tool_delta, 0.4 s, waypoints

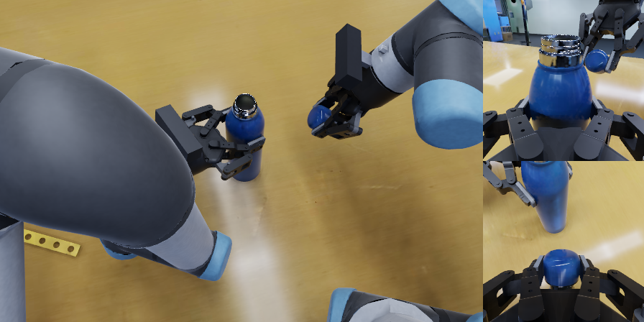R 139 594 387, -46 89 6, 11 0 99, 41. L 7 614 381, 79 24 56, 58 0 -82, 65. Camera 772, 0 89 46, 100 0 0

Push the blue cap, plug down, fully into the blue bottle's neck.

R601492427465553541460 L500500500500500500460
